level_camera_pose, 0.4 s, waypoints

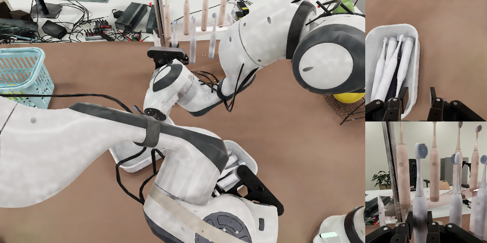R -32 564 773, 14 6 99, 99 -1 -14, 23. L 131 636 192, 23 89 40, 62 18 -76, 39. Camera 769, 0 80 59, 100 0 0
R492641443514506599599499486023 L533659298523589540562518424039

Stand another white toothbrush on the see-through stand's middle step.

R492641443514507599599498486000 L534659302521587545559526424039
